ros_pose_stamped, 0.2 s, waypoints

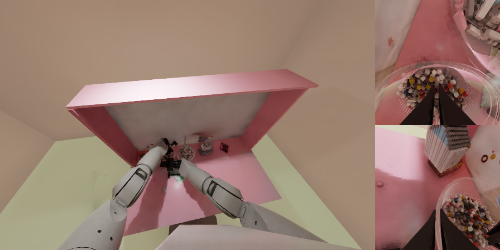R 513 273 64, 22 79 -57, 94 -3 33, 7. L 630 236 51, 7 -9 -99, -77 -64 1, 7. Base. Camera 159 59 1003, 66 0 -75, 0 -100 0
right_pose: {position: {x: 0.5127, y: 0.2731, z: 0.0644}, orientation: {x: -0.580, y: -0.669, z: -0.419, w: 0.199}}
right_gripper: {position: 0.0073}
left_pose: {position: {x: 0.6303, y: 0.2358, z: 0.0514}, orientation: {x: 0.903, y: -0.426, z: 0.052, w: 0.028}}
left_gripper: {position: 0.0067}
base: {forward: 0.0000, left: 0.0000, turn_left: 0.000}

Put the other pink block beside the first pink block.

right_pose: {position: {x: 0.5126, y: 0.2713, z: 0.0627}, orientation: {x: -0.582, y: -0.673, z: -0.413, w: 0.196}}
right_gripper: {position: 0.0019}
left_pose: {position: {x: 0.6249, y: 0.2388, z: 0.0879}, orientation: {x: 0.904, y: -0.425, z: 0.047, w: 0.030}}
left_gripper: {position: 0.0015}
